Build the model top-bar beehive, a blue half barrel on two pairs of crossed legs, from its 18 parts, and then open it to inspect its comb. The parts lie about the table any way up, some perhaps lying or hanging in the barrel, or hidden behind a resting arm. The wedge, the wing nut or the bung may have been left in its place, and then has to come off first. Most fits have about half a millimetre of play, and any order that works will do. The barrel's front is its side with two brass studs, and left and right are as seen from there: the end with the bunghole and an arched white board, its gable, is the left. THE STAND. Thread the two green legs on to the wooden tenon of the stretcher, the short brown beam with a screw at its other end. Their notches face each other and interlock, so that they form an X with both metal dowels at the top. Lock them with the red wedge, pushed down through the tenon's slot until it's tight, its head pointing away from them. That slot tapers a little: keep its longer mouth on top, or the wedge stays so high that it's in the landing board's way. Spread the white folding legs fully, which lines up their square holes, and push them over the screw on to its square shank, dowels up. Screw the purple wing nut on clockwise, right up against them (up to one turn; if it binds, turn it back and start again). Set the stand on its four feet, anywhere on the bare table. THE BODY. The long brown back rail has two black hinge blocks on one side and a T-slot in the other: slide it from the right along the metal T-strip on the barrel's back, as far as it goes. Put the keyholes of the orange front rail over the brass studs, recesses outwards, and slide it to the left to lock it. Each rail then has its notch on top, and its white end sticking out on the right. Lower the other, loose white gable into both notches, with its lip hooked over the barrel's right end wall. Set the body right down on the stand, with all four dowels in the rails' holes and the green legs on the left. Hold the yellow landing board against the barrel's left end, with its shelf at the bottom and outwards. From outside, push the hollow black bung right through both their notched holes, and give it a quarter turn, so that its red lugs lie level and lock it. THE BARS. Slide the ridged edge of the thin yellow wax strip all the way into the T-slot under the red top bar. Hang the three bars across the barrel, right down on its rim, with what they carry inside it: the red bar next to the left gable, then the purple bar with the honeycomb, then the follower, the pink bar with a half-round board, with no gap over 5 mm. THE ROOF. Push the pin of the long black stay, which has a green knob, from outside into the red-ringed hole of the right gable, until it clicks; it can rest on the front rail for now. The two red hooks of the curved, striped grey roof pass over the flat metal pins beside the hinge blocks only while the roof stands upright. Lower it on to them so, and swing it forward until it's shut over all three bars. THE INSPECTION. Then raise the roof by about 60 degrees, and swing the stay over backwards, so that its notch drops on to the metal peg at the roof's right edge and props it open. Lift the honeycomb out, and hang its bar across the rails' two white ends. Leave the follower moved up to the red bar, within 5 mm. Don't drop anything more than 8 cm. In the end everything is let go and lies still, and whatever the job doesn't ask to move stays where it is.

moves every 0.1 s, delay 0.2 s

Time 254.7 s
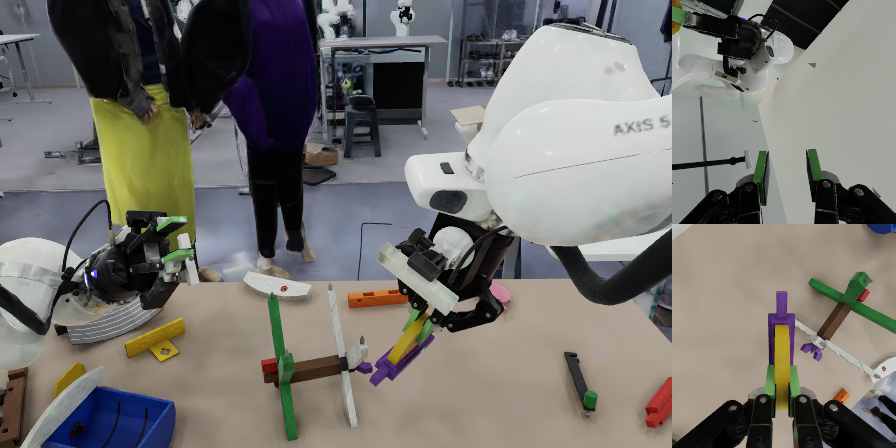C526 R523595367469594512427469561013e613509264 L453570387576447462476424560036e400530332

R515515498499499495490
R512517498499498494490
R515524497498497492490
R520534496497497490490
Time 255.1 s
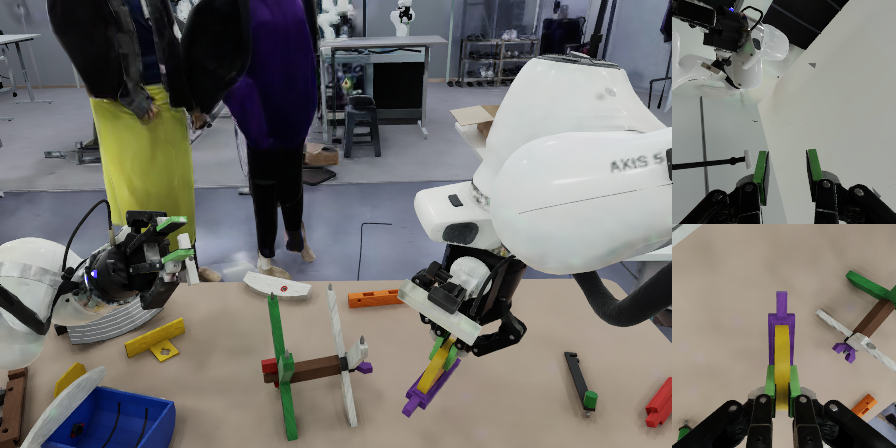C526 R531603365479597509422478558013e611509265 L453570387576447462476424560036e400530332

R511519500499498495490
R507519499499498495490
R508524497498498493490
R509530498498498492490
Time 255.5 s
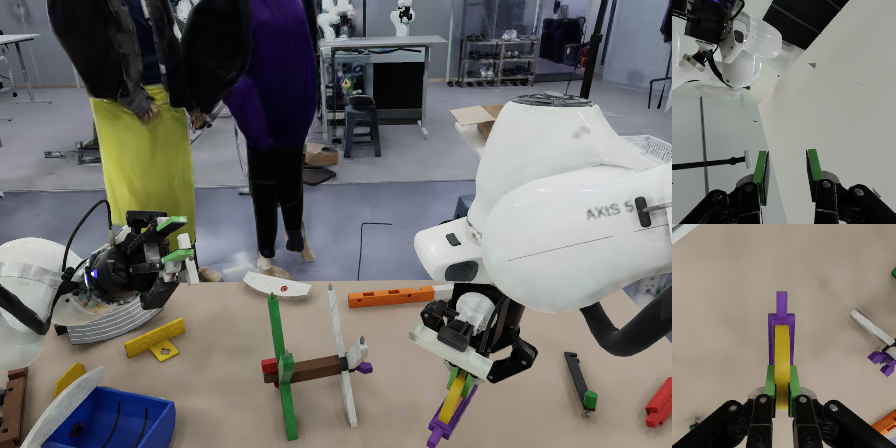C526 R536613364489599505418488556013e607508268 L453570387576447462476424560036e400530332

R505522501499499494490
R504509500499499497490
R503509499
R502510500500500499490
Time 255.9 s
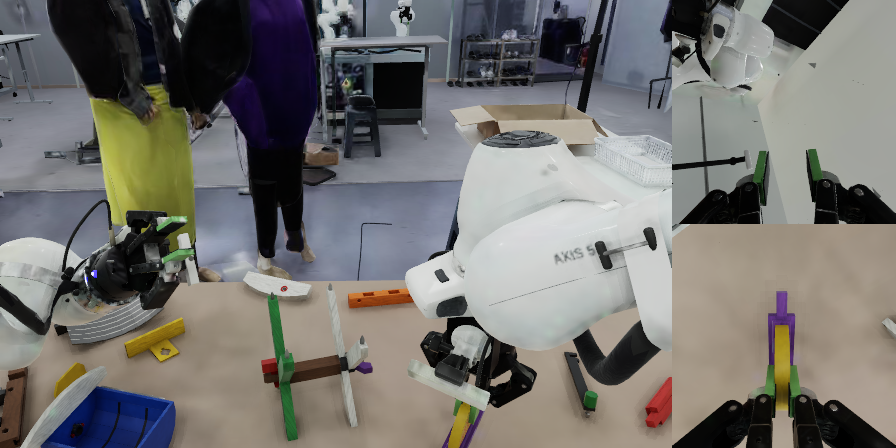C526 R539623363498600503416497554013e603508272 L453570387576447462476424560036e400530332

R502513500500500498490
R501511501
R501508500
R501507500499500499490
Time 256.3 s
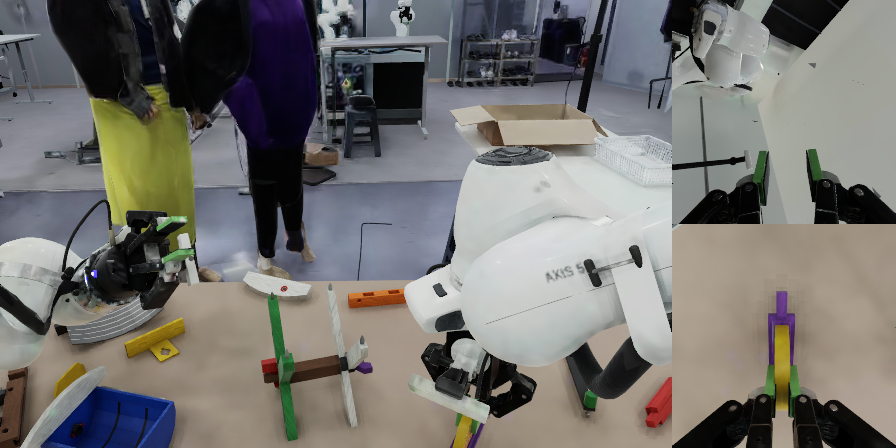C526 R540627363499600502416498553013e602508273 L453570387576447462476424560036e400530332

R501508499
R501508500500499498490
R501506500
R501503500
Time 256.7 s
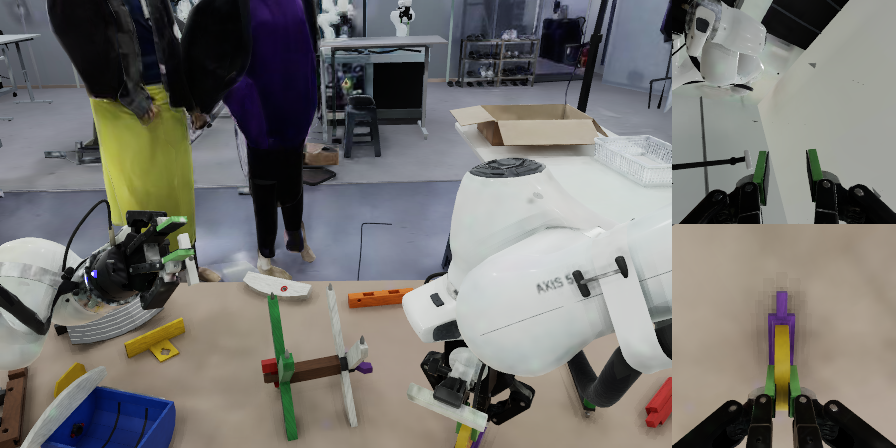C526 R540630363501600502415500553013e600508275 L453570387576447462476424560036e400530332

hold
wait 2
R500503500498501501490
R500506500497501501490
R500508501496500502490
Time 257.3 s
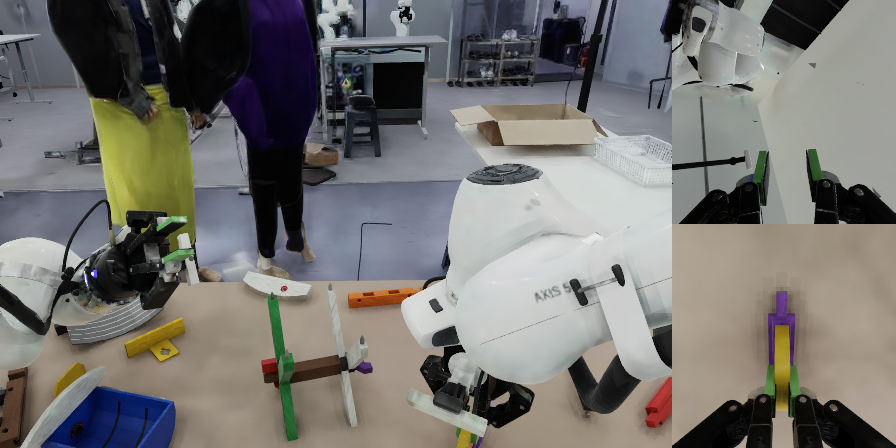C526 R540631363501600502415500553013e599508276 L453570387576447462476424560036e400530332

R499505501
R499504500
R498505499
R499505499
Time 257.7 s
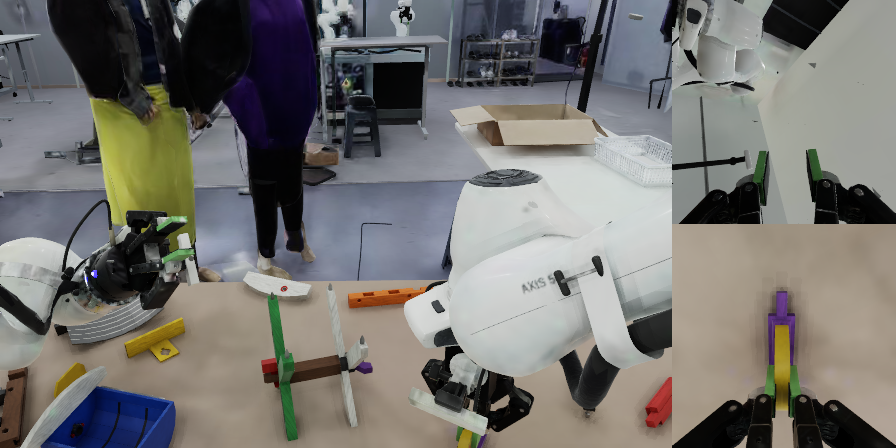C526 R540633364500600498415501553013e598508277 L453570387576447462476424560036e400530332

R499502500
R500502499
R500502499
R500502499
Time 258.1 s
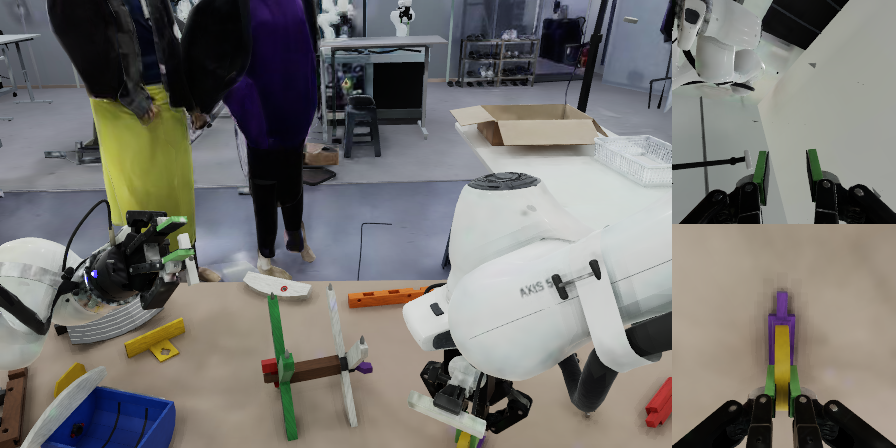C526 R540634364500600498415500553013e597508278 L453570387576447462476424560036e400530332

R500502499
R500502499
R500502499
R500502499
R500502499
R500502499
R500502499
R500502499
R500502499500500500514
R500502499500500500512
R500502499500500500512
hold
R499497501
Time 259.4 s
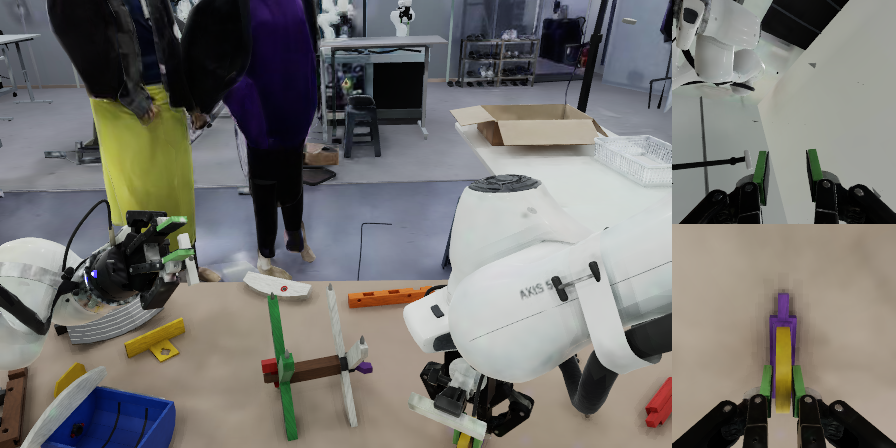C526 R540635363500600498415501553025e597508278 L453570387576447462476424560036e400530332

hold
hold
hold
hold
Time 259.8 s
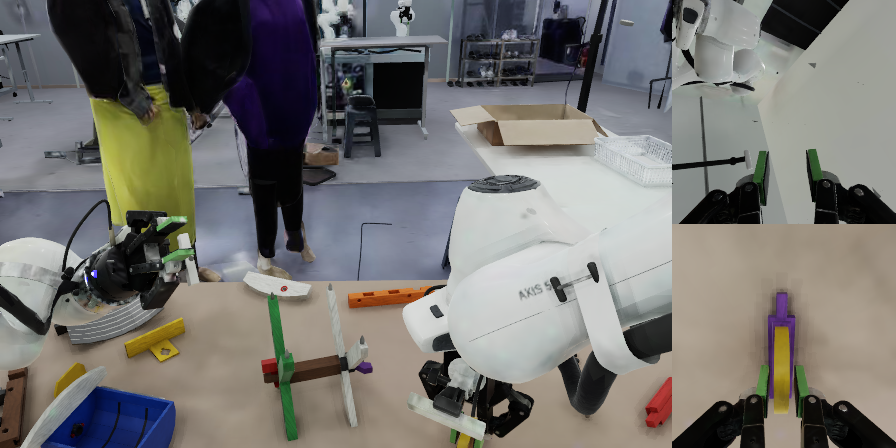C526 R540634363499600498415500553025e598508277 L453570387576447462476424560036e400530332

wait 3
R500499501
R501491501
R501484501
R501479500
R501481500
R501483501
R501483501
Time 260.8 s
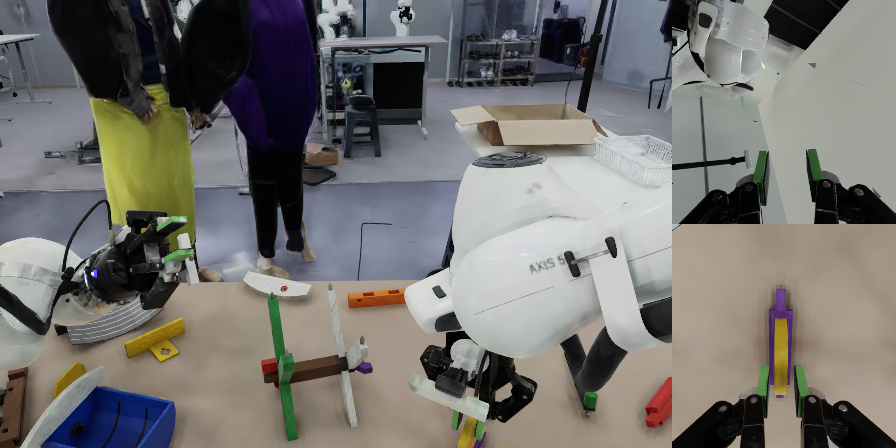C526 R540627364499600498415500553025e600508275 L453570387576447462476424560036e400530332

R501489501
R501497500
R501502500
R501502501
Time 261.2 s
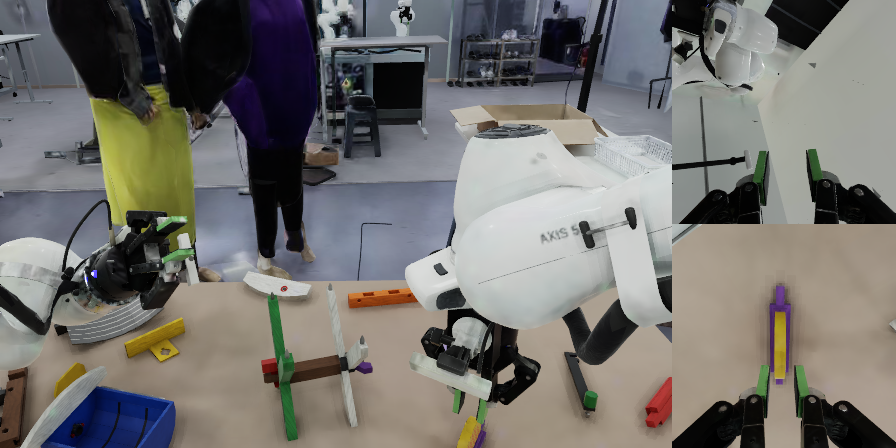C526 R540622364499600498415500553025e602508273 L453570387576447462476424560036e400530332

R501501502
R501501502
hold
hold
hold
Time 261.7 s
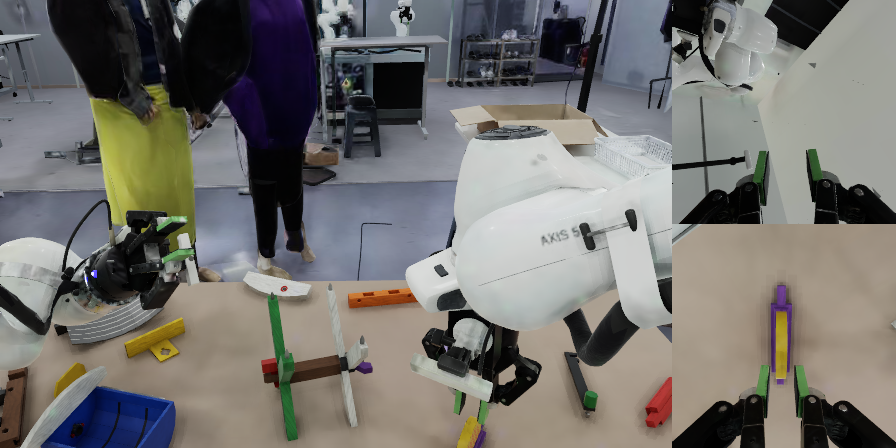C526 R540622364499600498415500553025e602508273 L453570387576447462476424560036e400530332

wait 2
R494494500500506500500 L494488507
R487487500500513500500 L489475514
R485485499500512500500 L487472515
R486487499499512500500 L489475514
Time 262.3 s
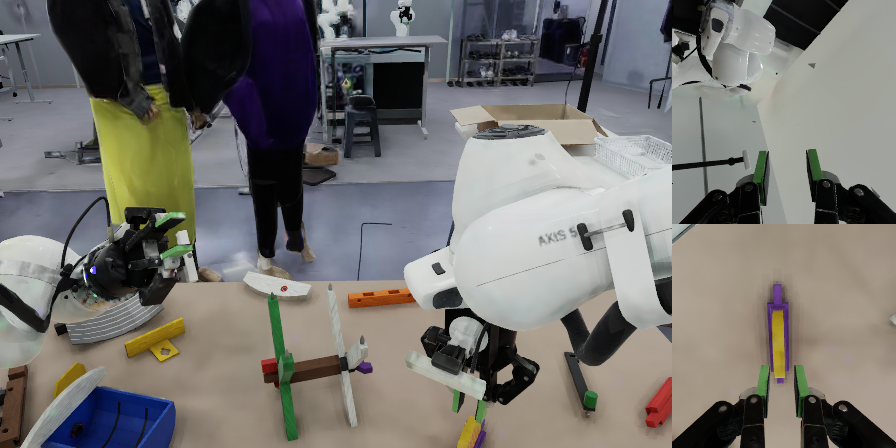C526 R538620364499600499421500561025e601508273 L450565390576447463476424560036e399529331

R487488500499514500500 L489475515
R486487500499512499500 L488474515
R485487499500512499500 L488474514
R485488499500513500500 L488474514
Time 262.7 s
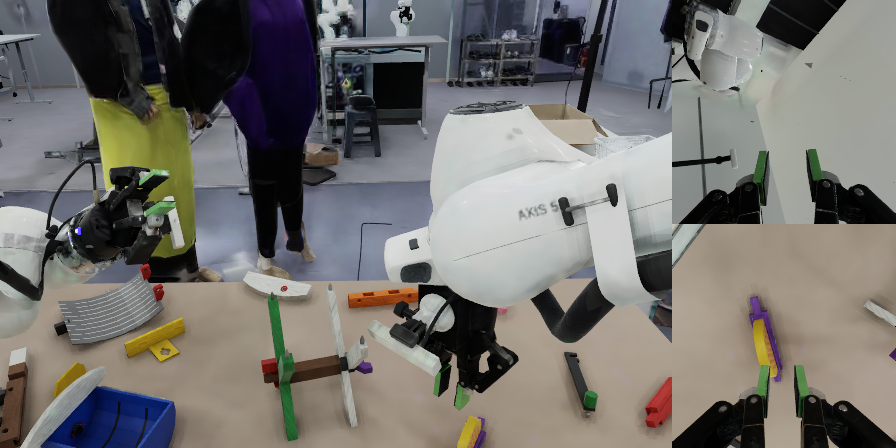C526 R532614364499600499433500575025e600508273 L445554396576447462476424560036e396527329

R486489499499512500500 L489475514
R485489499499512500500 L488475514
R483489501499513500500 L488474515
R484491500500512500500 L489475514
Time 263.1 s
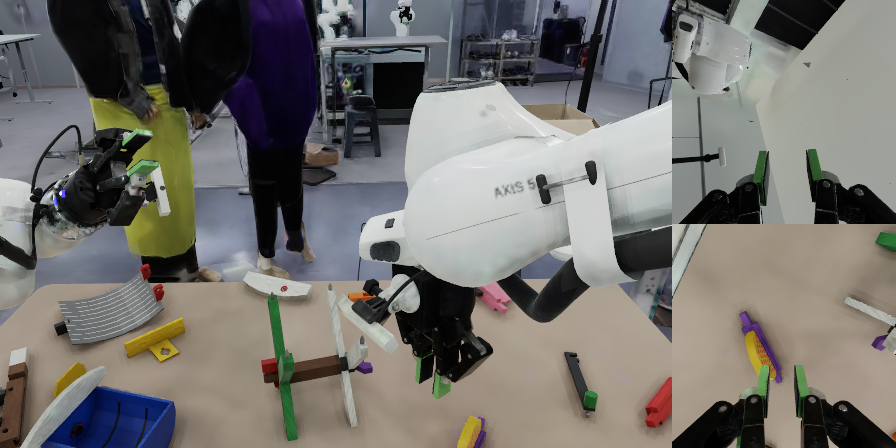C526 R526610364499600499449501586025e598508274 L441544402576447463476424560036e394527329

R481489499499514500500 L495487508
R477488499499518500500 L500499502
R473486499499519500500 L502503500
R472487500499519499500
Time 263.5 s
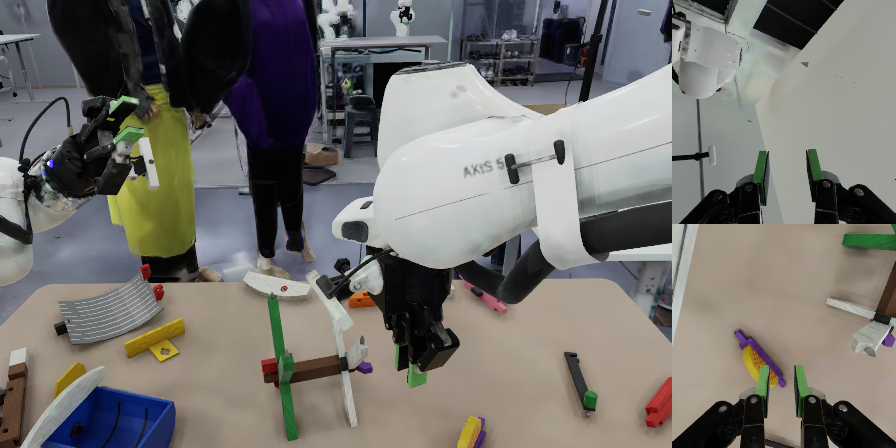C526 R518605364499600499470501595025e594508276 L438537405576447462476424560036e392527329

R473489500499519500500
R473490500500518500500
R474492500500518500500
R474492499499519499500
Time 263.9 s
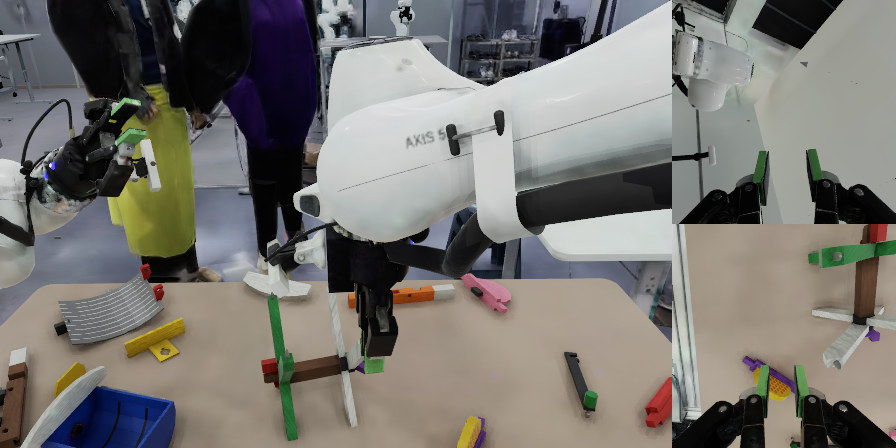C526 R507601365499600499498501600025e589509280 L438538405576447462476424560036e393527329

R473493500499519499500
R473494500499518499500
R473495499500518500500
R473495500500519500500
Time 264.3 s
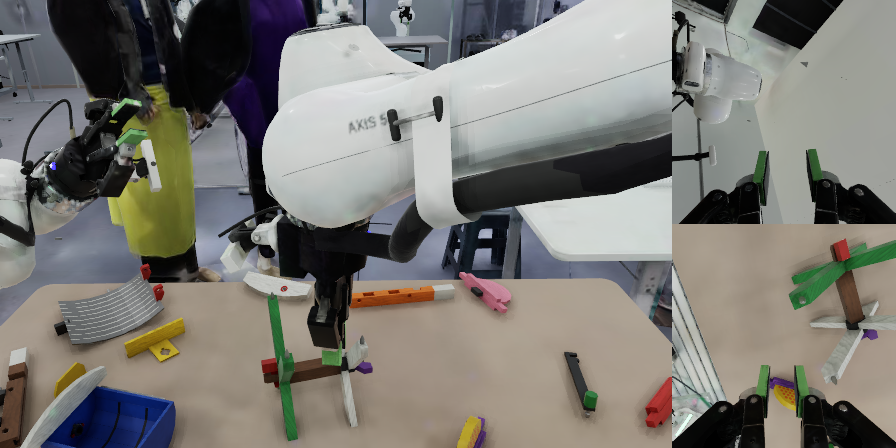C526 R495598365499600499527501596025e583510284 L438538405576447462476424560036e393527329

R473497500500519499500
R473499501499519499500
R472500501500519499500
R472500500500518499500
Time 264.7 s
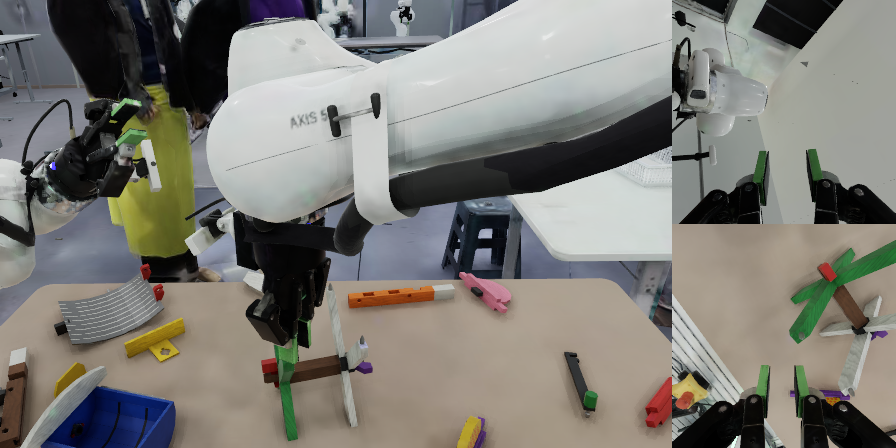C526 R484598365499600499553501585025e576513289 L438538405576447462476424560036e393527329

R471502499500518499500
R470504500500519500500
R472506502500519500500
R473506501500519499500
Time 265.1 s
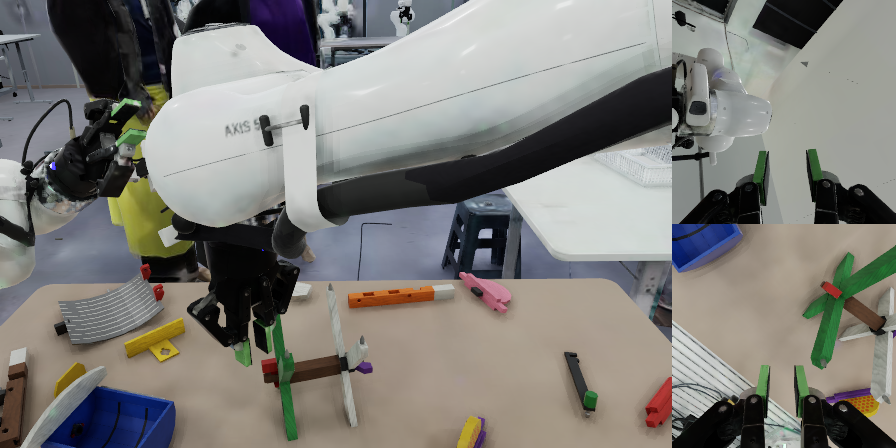C526 R472599366499600499575501566025e568517294 L438538405576447462476424560036e393527329

R474508500500518499500
R474509500500518499500
R476511501500519499500
R476512501500519499500
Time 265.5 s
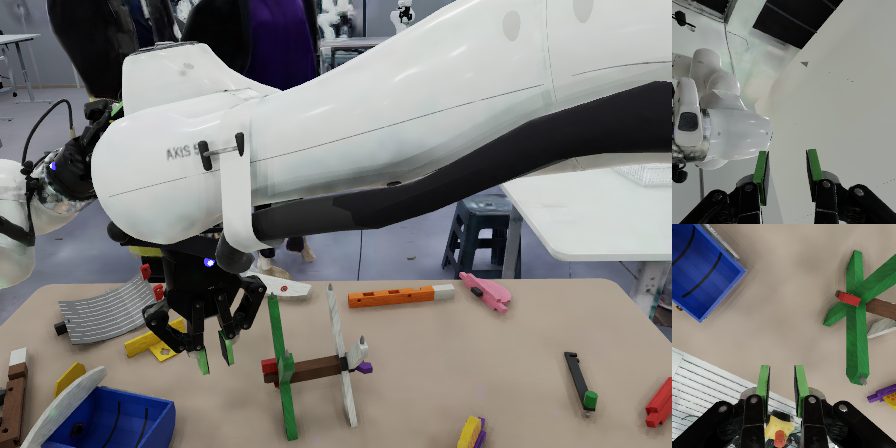C526 R461603366499600499591501542025e560522298 L438538405576447462476424560036e393527329

R476515500500518500500
R477516500500518500500
R479517500500519500500
R479518500500519500500
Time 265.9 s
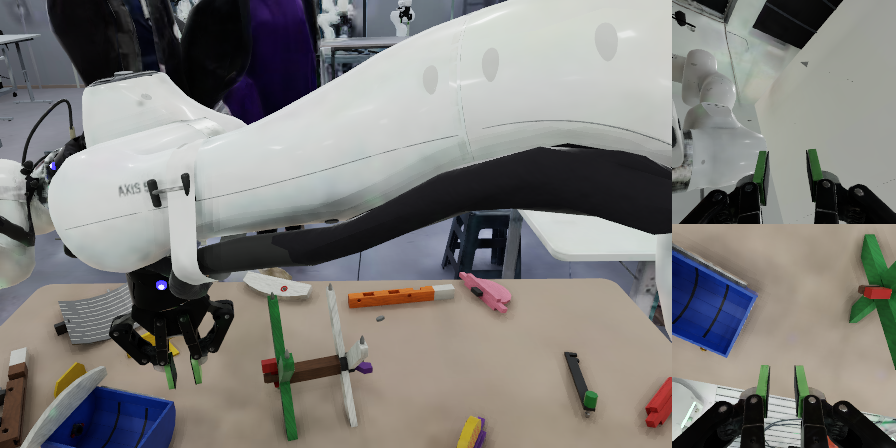C526 R452610366500600499599500515025e552529301 L438538405576447462476424560036e393527329

R481518500500518500500
R485516500500515500500
R490511500500511500500
R493509500500507500500
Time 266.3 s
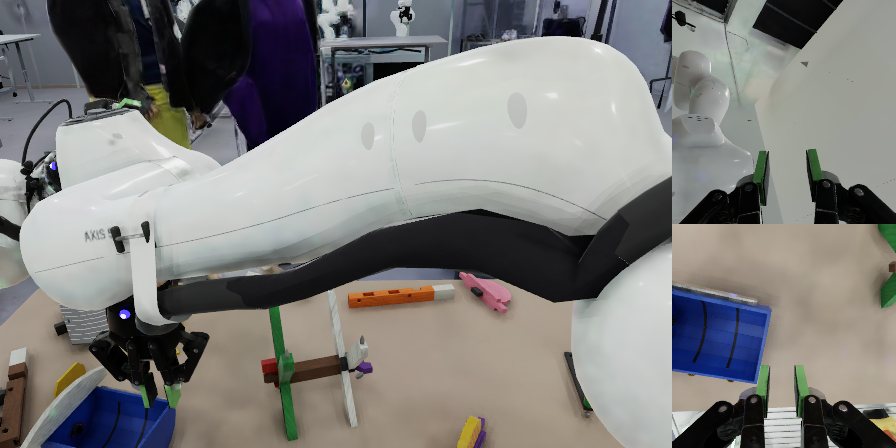C526 R444618366500600500599500488025e546534303 L438538405576447462476424560036e393527329

R494508500499505500500
R495508500499504500500
R496507500500504500500
R497505499500503500500
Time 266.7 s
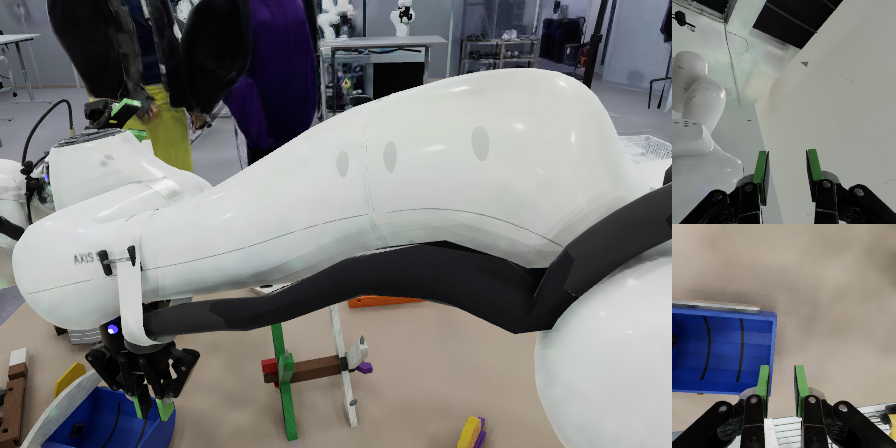C526 R442622366500600499598500480025e543537304 L438538405576447462476424560036e393527329

R497505499500503500500
R497506500500503500500
R496505500
R497502499
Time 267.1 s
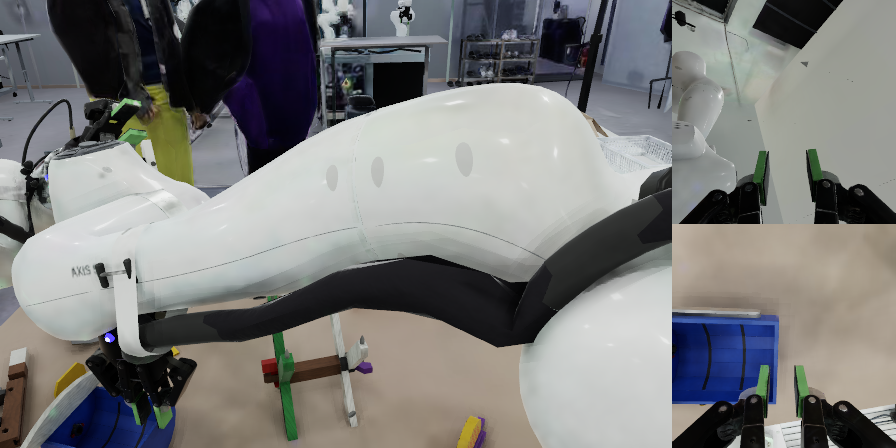C526 R441625366500600499597499475025e542539304 L438538405576447462476424560036e393527329

hold
R500498500
R500498499
hold
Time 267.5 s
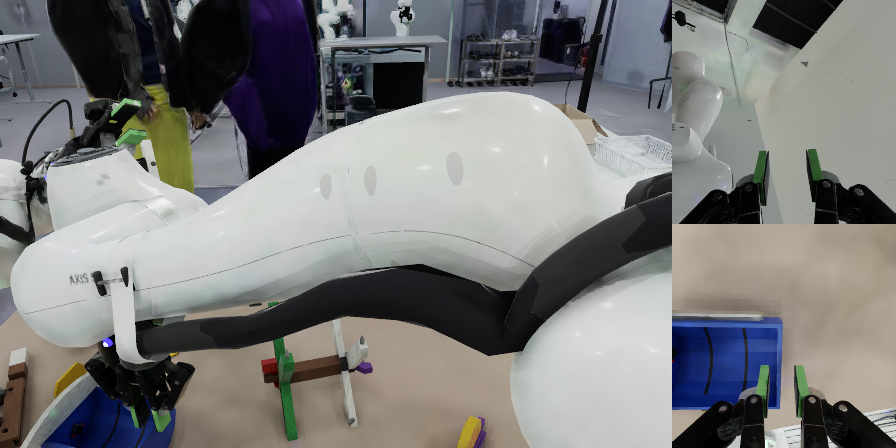C526 R441626366500600499597500474025e541540305 L438538405576447462476424560036e393527329

hold
hold
hold
hold
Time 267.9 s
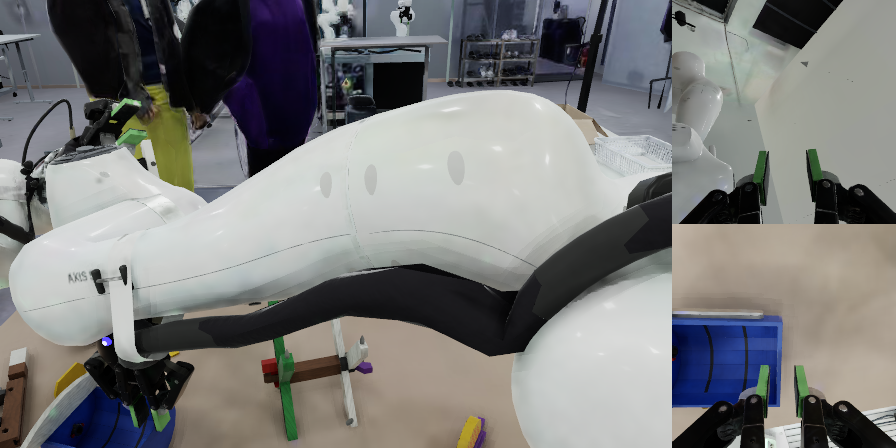C526 R441625366500600499597500475025e541540304 L438538405576447462476424560036e393527329

R499508499500501500500
R498513499
R497512500
R498509500
R499507500
R499509500
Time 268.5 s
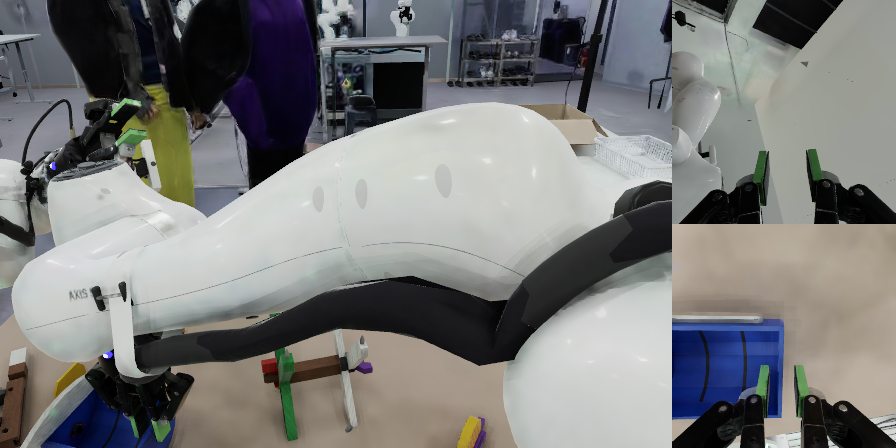C526 R440630366500600499597499474025e540541305 L438538405576447462476424560036e393527329

R499506501
R499505501
R499506500
R499508500
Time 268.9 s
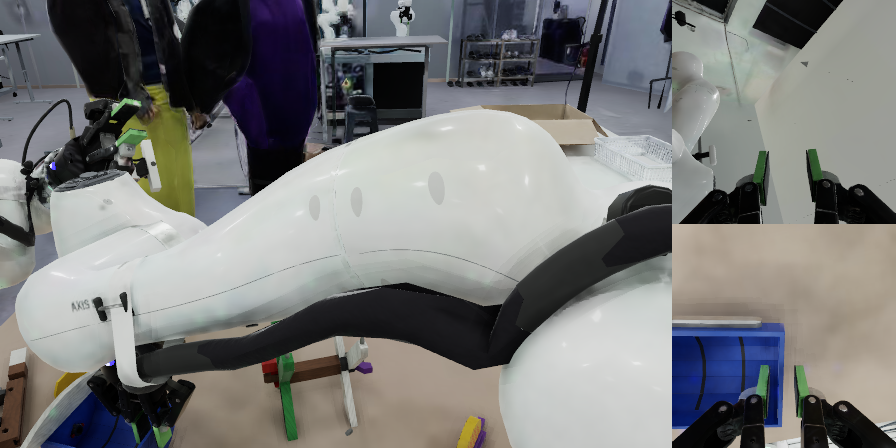C526 R440632366500600499597499474025e540541305 L438538405576447462476424560036e393527329

R499508500
R499504501
hold
R499500501500501501476
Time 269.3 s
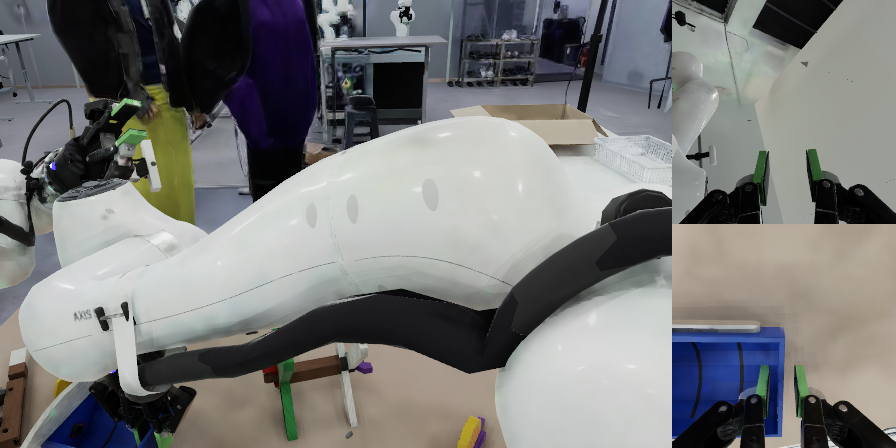C526 R440635365500600499597499474025e540542305 L438538405576447462476424560036e393527329

R499500500500501501476
R500500500500500500478
R500500500500500500488
R500500500500500500495
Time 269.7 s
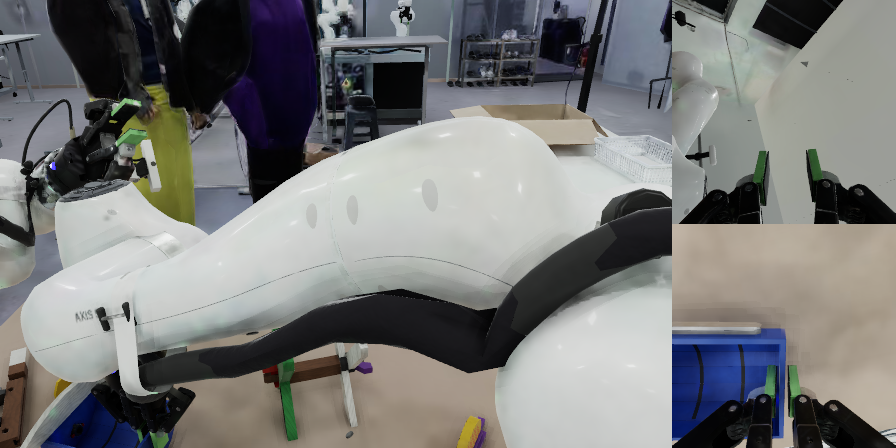C526 R440635366500600499596500473005e540542305 L438538405576447462476424560036e393527329

R500500500500500500495
R500500500500500500495
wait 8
L490511502500501507500
L481523505501501514500
L481521504502501512500
L484519503502502511500
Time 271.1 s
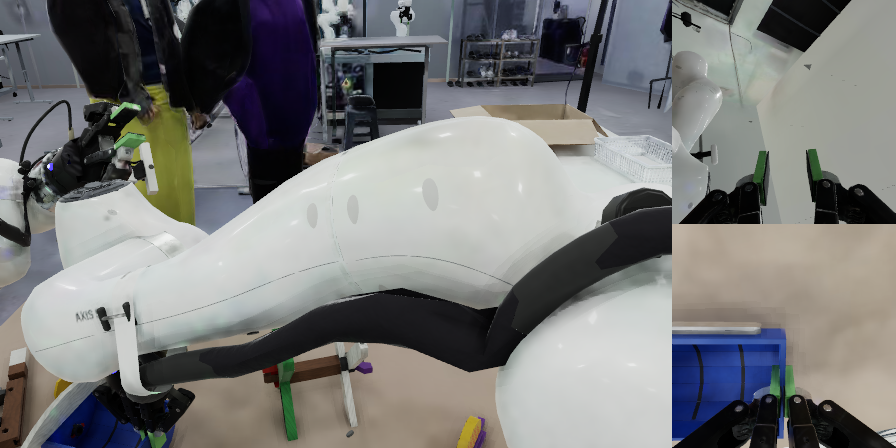C526 R440635366500600499596500473005e540542305 L434542406580454462484422560036e392528330

L485523504501502514500
L483520505502501512500
L480518504502501512500
L483524504501502514500
